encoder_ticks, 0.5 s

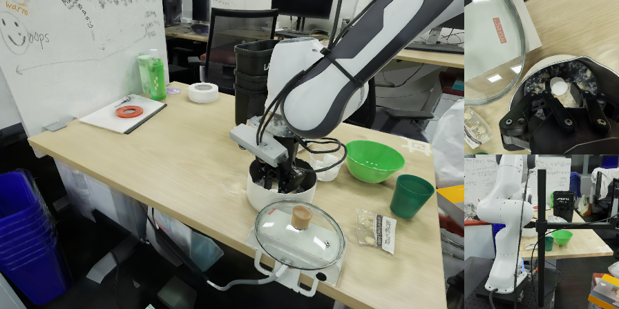R joints 5 35 5 -116 -3 149 103, 581 110 33, -3 3 -100, 100 -3 -3, 43. Camera 255 516 465, 65 -53 -54, -62 -79 4
2103,2441,2111,730,2015,3741,3220,43

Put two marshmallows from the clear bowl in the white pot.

2125,2451,2090,733,1990,3761,3253,43
